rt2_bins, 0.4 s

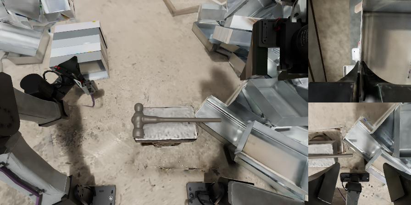R 273 -266 302, 45 -1 -89, -2 -100 0, 87. L 486 298 126, 89 -45 2, 2 0 -100, 3. Camera 78 1 559, 44 -3 -90, -2 -100 2

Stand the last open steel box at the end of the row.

0 128 128 128 128 128 128 0 128 128 127 128 129 129 130
